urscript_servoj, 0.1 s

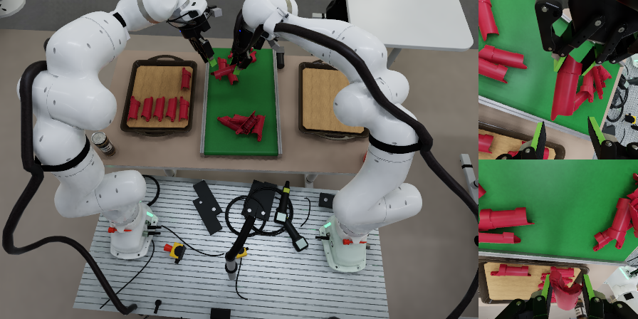R joints 10 28 29 -77 12 101 107, 525 35 199, -29 34 -90, -93 -33 17, 42. L joints 16 9 -36 -100 -26 101 41, 514 127 241, -26 -43 -87, -73 -50 47, 57. Camera -274 3 1085, 42 0 -91, 4 -100 1
servoj([0.1786, 0.4808, 0.5006, -1.3383, 0.2086, 1.7629, 1.8649]) # right
rq_move(133) # right
servoj([0.2859, 0.1652, -0.6260, -1.7474, -0.4572, 1.7619, 0.7140]) # left
rq_move(90) # left

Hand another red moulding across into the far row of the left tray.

servoj([0.1390, 0.4334, 0.5209, -1.4140, 0.3056, 1.7451, 1.7796]) # right
rq_move(250) # right
servoj([0.3093, 0.0927, -0.6420, -1.8013, -0.5614, 1.7654, 0.8640]) # left
